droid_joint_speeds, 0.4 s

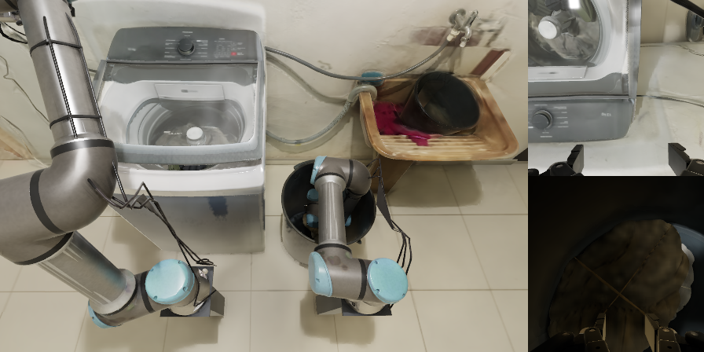R joints 82 13 82 -178 -99 -96, 461 -275 77, -13 -14 -98, -99 3 13, 44. L joints 109 -77 51 -97 -101 17, 617 594 1254, 57 -2 -82, 2 100 0, 87. Camera -125 49 1681, 49 -1 -87, 0 -100 1

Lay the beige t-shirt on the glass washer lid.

[0.00, 0.02, -0.03, 0.01, 0.00, 0.00, 0.50, 0.00, 0.00, 0.00, 0.00, 0.00, 0.00, 0.00]
